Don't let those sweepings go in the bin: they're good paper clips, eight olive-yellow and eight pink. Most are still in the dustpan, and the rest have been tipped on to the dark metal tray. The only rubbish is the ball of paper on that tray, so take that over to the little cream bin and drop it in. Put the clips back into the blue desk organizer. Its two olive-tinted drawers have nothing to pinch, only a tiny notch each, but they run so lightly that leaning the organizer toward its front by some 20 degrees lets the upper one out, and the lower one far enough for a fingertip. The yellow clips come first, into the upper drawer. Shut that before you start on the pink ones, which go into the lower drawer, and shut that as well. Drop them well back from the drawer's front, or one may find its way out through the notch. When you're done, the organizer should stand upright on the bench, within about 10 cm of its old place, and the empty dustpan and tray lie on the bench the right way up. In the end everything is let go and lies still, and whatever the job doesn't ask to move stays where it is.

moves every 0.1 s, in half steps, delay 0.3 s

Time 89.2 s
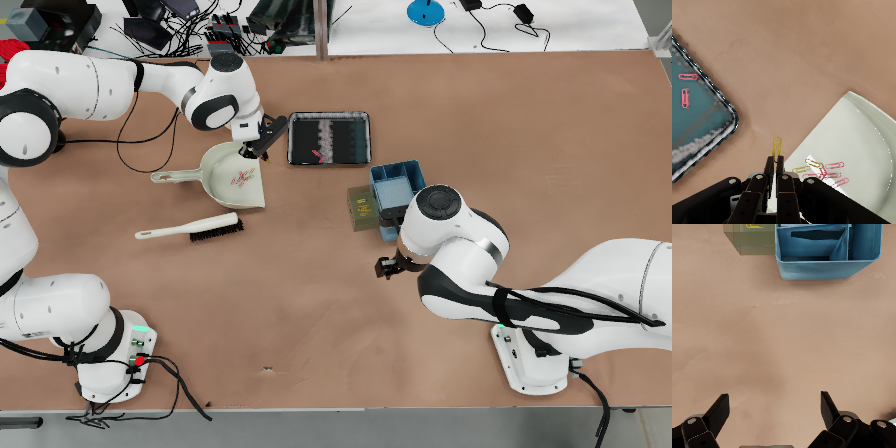C565 R541745325500600500598500520088e632624270 L448767421507600498437503422007e365643353

L560472437496468498493
L561480439497466497493
L567482442498466494493
L569484445499466493493
L570486447499466493493
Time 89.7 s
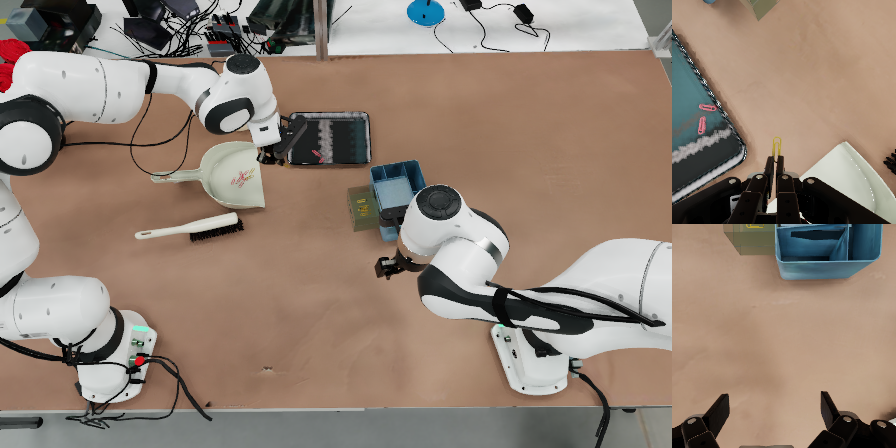C565 R541745325500600500598500520088e632624270 L462761412510599497449502414007e370640349

L570488447499466493493
L572490449499464493493
L571492451499464493493
L573492453498464491493
L574494454498466491493
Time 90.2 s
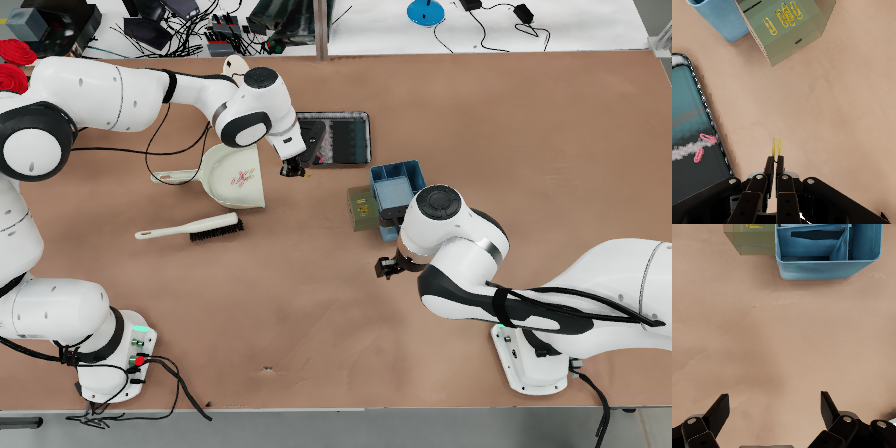C565 R541745325500600500598500520088e632624270 L477760402515599497466502406007e376640348

L574494454498466491493
L577494455498464491493
L581494456497464490493
L582492458497464490493
L582492464497466490493
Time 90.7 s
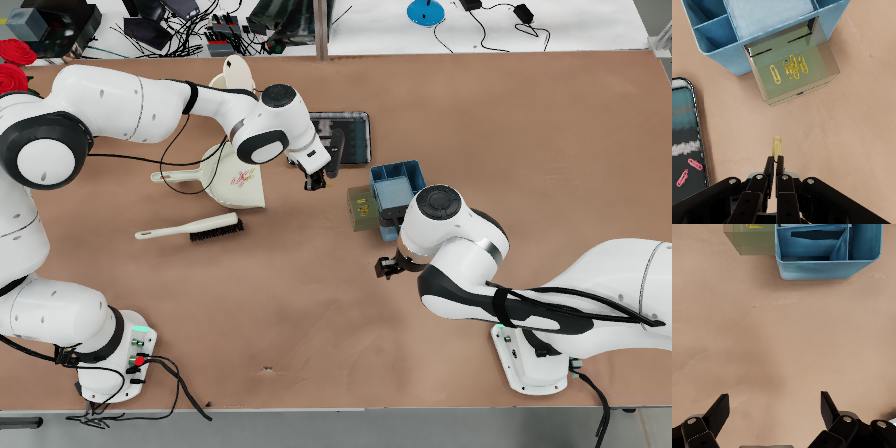C565 R541745325500600500598500520088e632624270 L491760393521598499484502401007e383640346

L559492477499474493493
L554492481499476493493
L548492486499476493493
L547492487499478493493
L542492488501480494493
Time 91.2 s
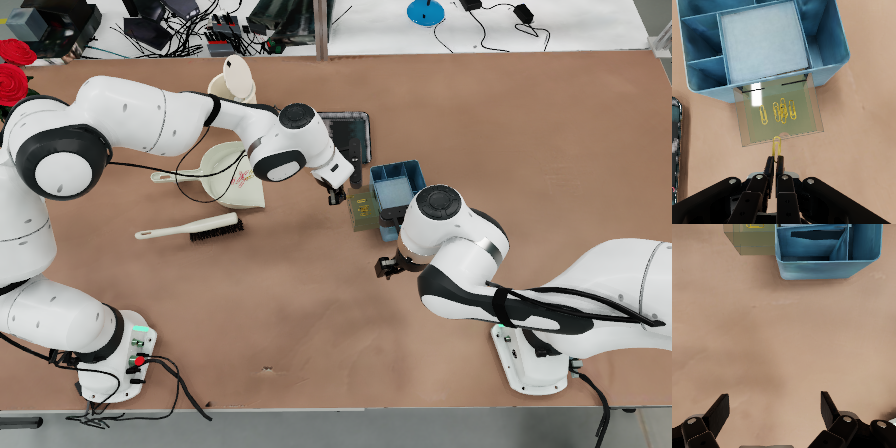C565 R541745325500600500598500520088e632624270 L505760384526597501500501400007e390641344

L538490492501484494493
L532490494501486494493
L529490497500486497493
L526492497500486497493
L526492497502488496493
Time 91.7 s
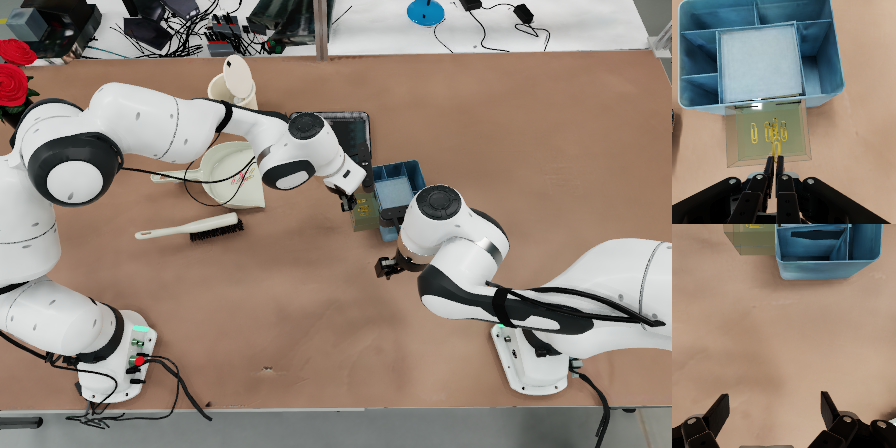C565 R541745325500600500598500520088e632624270 L512760380528596502510499400007e394642342

L526492497502488496493
L522492498502490496493
L517490502502492496493
L512490505502492499493
L509490508502492499493
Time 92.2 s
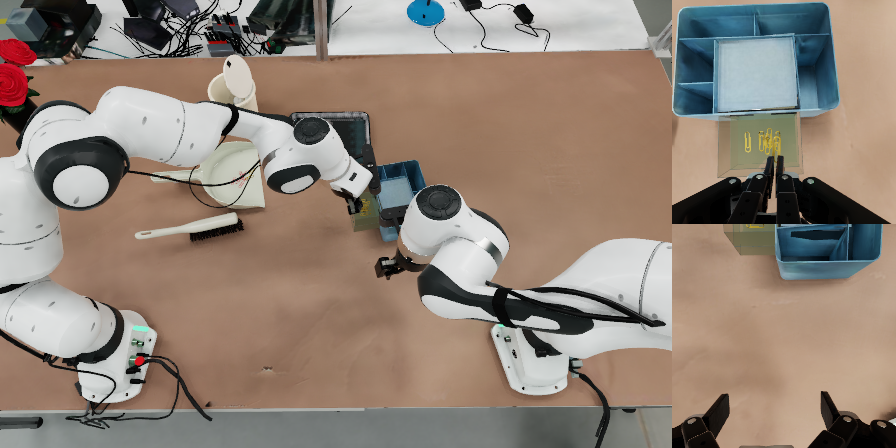C565 R541745325500600500598500520088e632624270 L515760379530596503514499401007e396643342

L508492506502494499493
L507492505502494499493
L505492503
L503494503
L501496502
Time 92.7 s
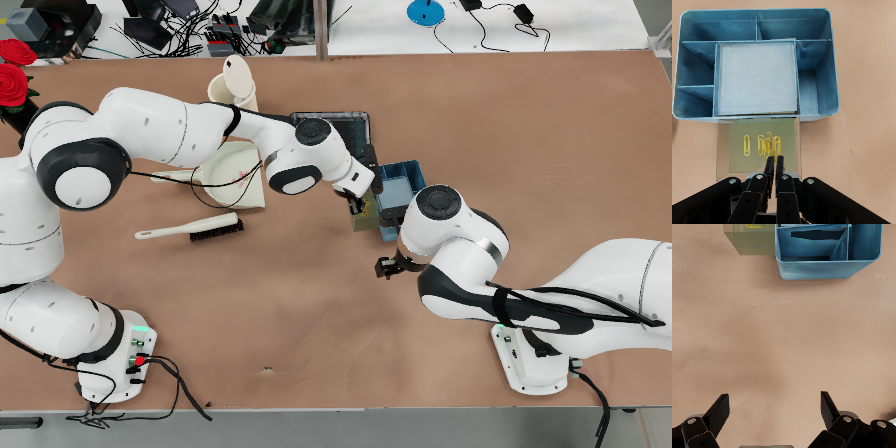C565 R541745325500600500598500520088e632624270 L517760379530595503516498401006e397643341

hold
hold
L497498500
L497498500
L497498500
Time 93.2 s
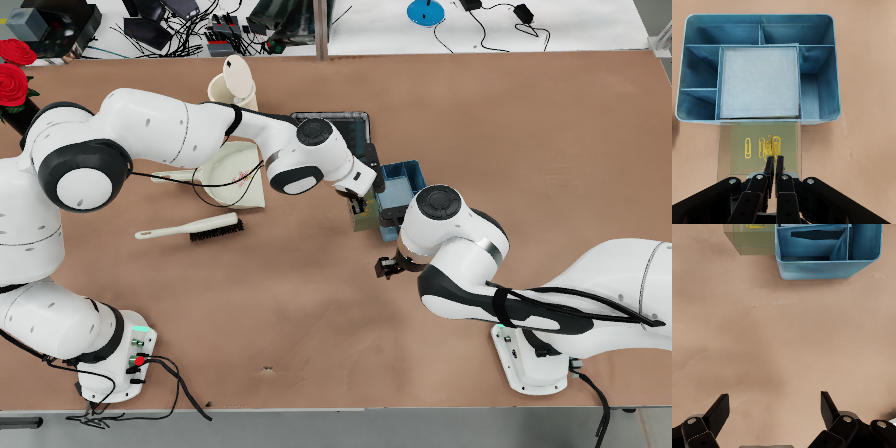C565 R541745325500600500598500520088e632624270 L518759379531595504518499402006e398643341

L497498500
L497498500
L497498500
L497498500
L497498500
L497498500
L497498500
L496498498
L496500498
L496500498
L496502498
L496502498
L497516500
L498530501
L503544503501498502493
L508554504
L514560501
L517562502499496498493
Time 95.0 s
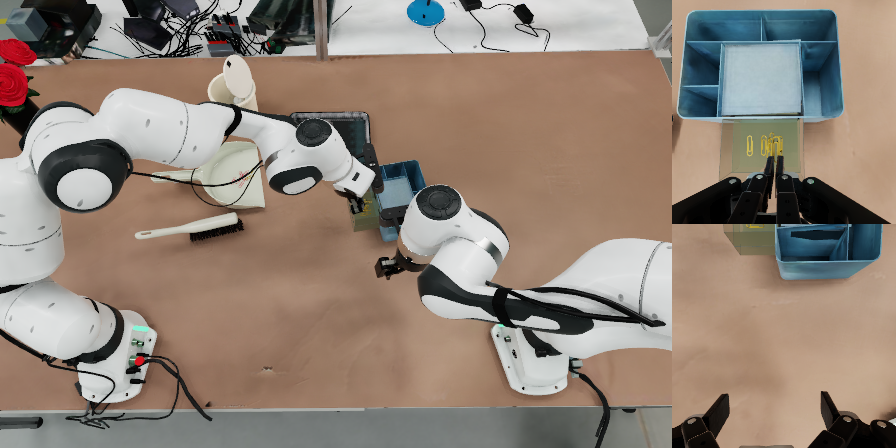C565 R541745325500600500598500520088e632624270 L516761380530595505518500402006e398644341

L520548502
L520532502
L521518503497498497514
L519512505497498497515
L519510505497500497514
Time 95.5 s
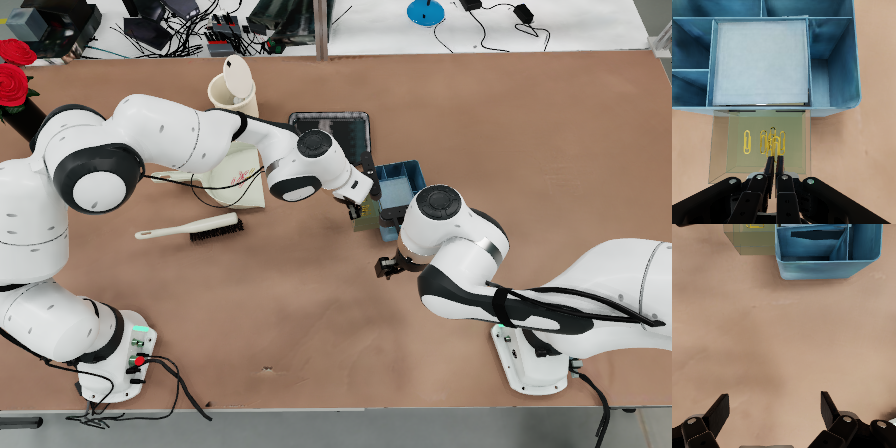C565 R541745325500600500598500520088e632624270 L515769380528596506519501402006e401646342

L519510505497500497505
L519484505
L517458502
L499434506497496500500
L479422507495494504500
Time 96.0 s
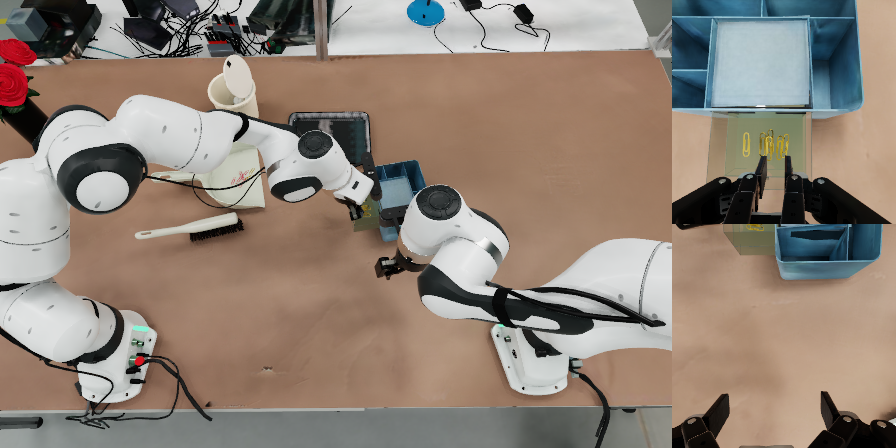C565 R541745325500600500598500520088e632624270 L516769380529596506520501402021e401647342

L443444519495488509500
L418470526493482514500
L402496526491478515500
L393512524490478516500
L389516522490476516500
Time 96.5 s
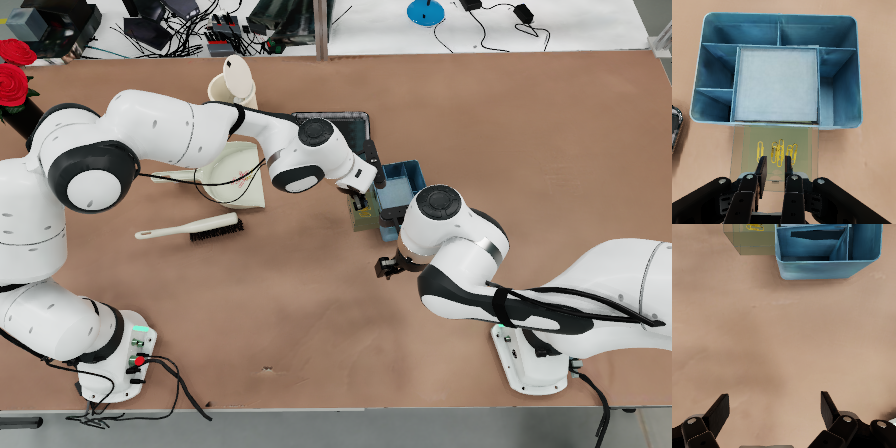C565 R541745325500600500598500520088e632624270 L517761385530595508524501403021e399645342

L389516522490476516500
L389512522490476516500
L390510521490476516500
L390508521493476516500
L390508521493476516500
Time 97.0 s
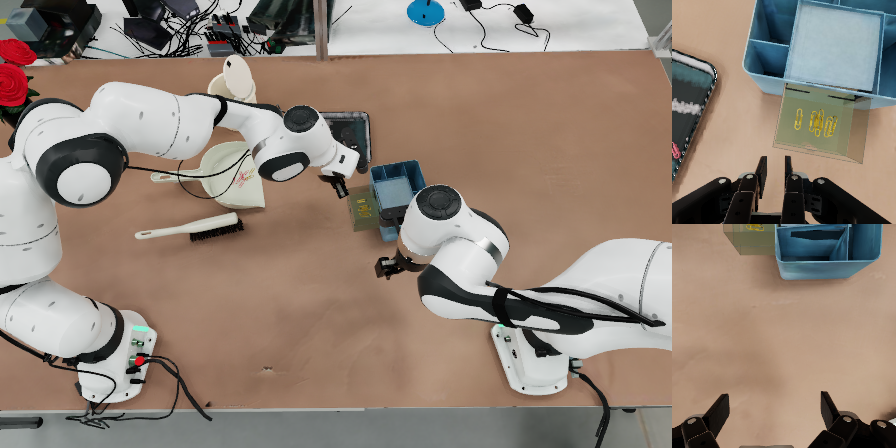C565 R541745325500600500598500520088e632624270 L503764393523597508537499407021e394643342

L392508520490476516500
L393508518490476516500
L394508520490476516500
L396510519491476515500
L396510516490476513500
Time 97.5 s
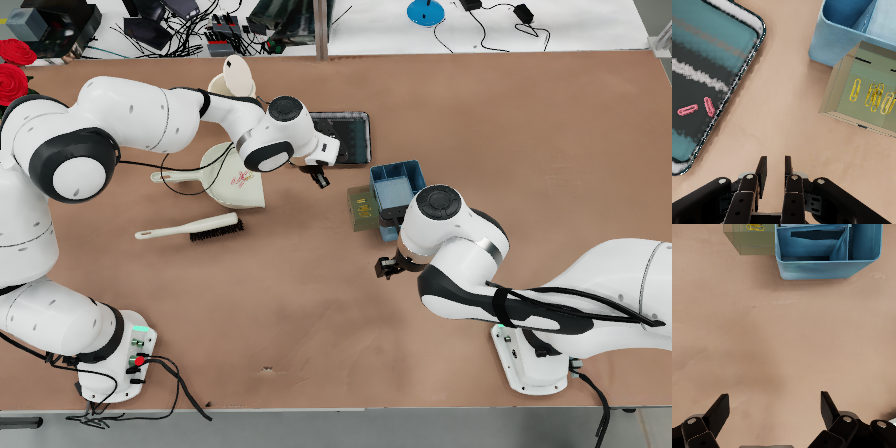C565 R541745325500600500598500520088e632624270 L487768402515599507551499414021e391641343

L396510516489476515500
L396510516489476515500
L399508516489476515500
L402508516490476513500
L405508517490476513500
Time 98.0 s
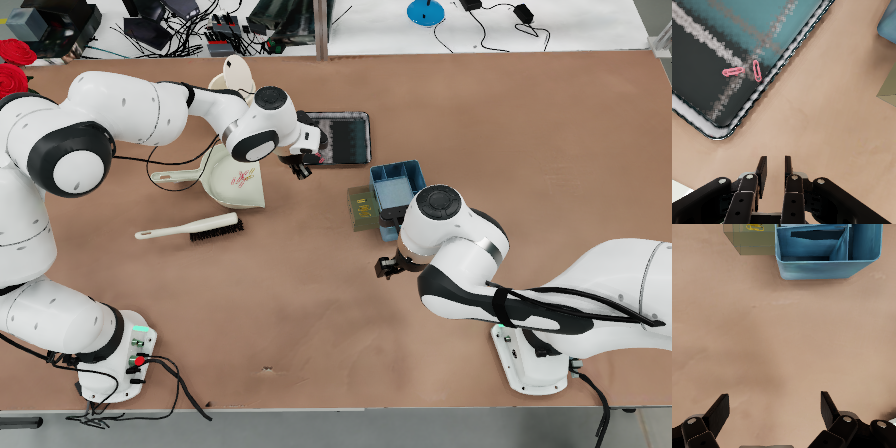C565 R541745325500600500598500520088e632624270 L471773411507600506563500422021e388641345

L406510515487476513500
L407510517487476513500
L413514517489476512500
L424516518488478510500
L445514509489484509500
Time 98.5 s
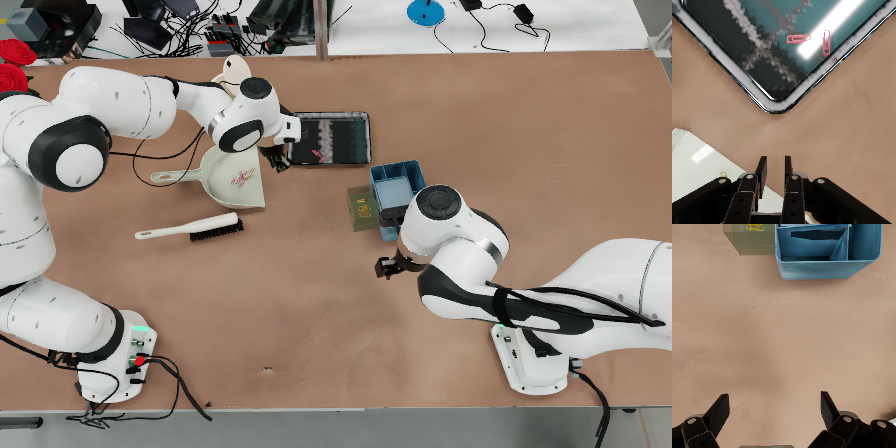C565 R541745325500600500598500520088e632624270 L454776418498600503574503433021e385642346

L460518505491490505500
L469522500491494502500
L472522497491496502500
L479516497493498501500
L483514498493500501500
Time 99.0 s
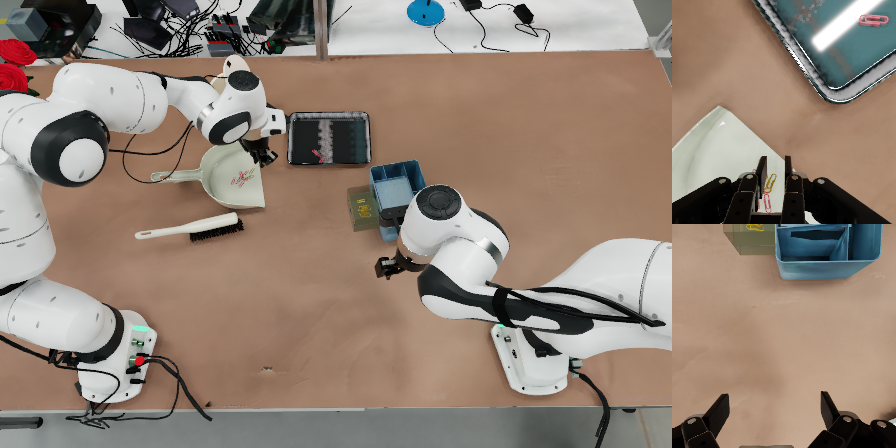C565 R541745325500600500598500520088e632624270 L441779424493600501581506441021e383642348

L486514499494500499500
L484514500494502499500
L484516500494502499500
L486516501496502498500
L486516501496504498500
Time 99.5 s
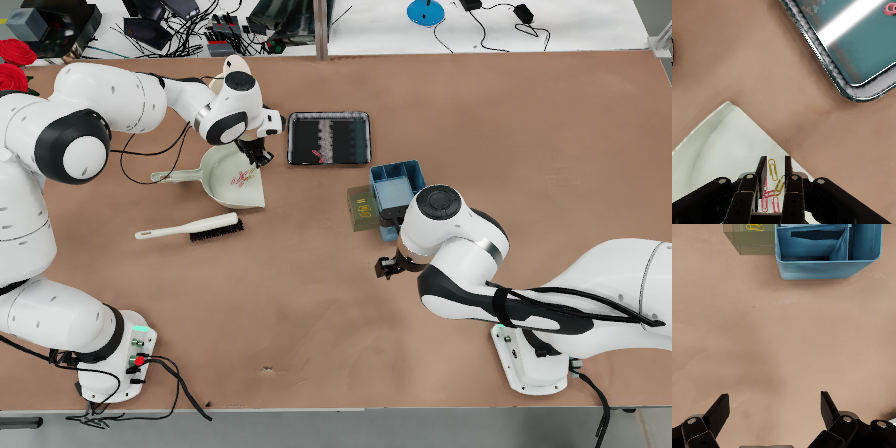C565 R541745325500600500598500520088e632624270 L438782425492600500582506443021e383644350

L490512500496504498500
L494508499496504498500
L497506500497506497500
L497504497497506497500
L497504497496506498500
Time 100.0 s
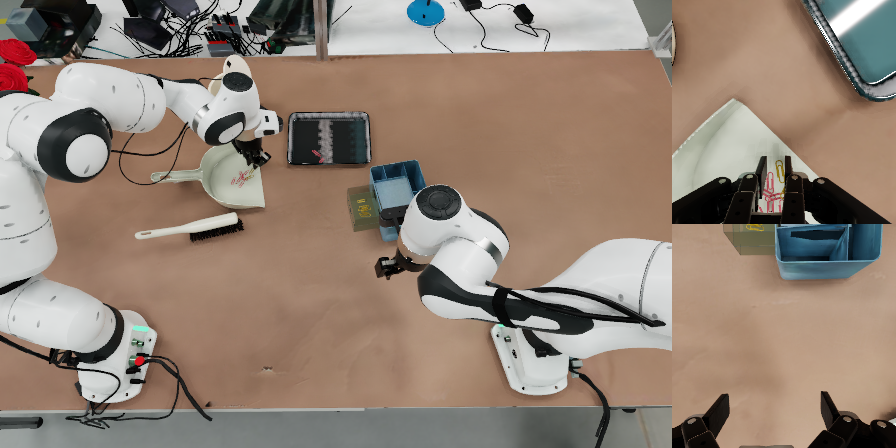C565 R541745325500600500598500520088e632624270 L436784425492600499583506444021e382645351

L496504495496506498500
L499504496
L501502494
L503500495
L506498495
